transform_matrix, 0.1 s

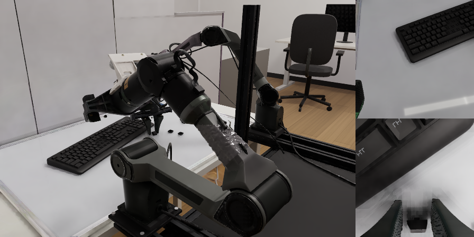R 335 -61 22, -3 -1 -100, -36 -93 3, 24. L 103 291 253, 83 -10 -55, -15 -99 -5, 100. Camera -427 667 480, 61 -70 -36, -75 -66 0
right matrix: 0.931 -0.365 -0.034 0.335 -0.365 -0.931 -0.014 -0.061 -0.026 0.025 -0.999 0.022; gripper: 0.024
left matrix: 0.536 -0.155 0.830 0.103 -0.122 -0.987 -0.105 0.291 0.835 -0.045 -0.548 0.253; gripper: 0.100

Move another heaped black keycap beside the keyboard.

right matrix: 0.979 -0.200 -0.041 0.335 -0.202 -0.979 -0.029 -0.067 -0.034 0.037 -0.999 0.057
left matrix: 0.536 -0.155 0.830 0.103 -0.122 -0.987 -0.106 0.291 0.835 -0.045 -0.548 0.253
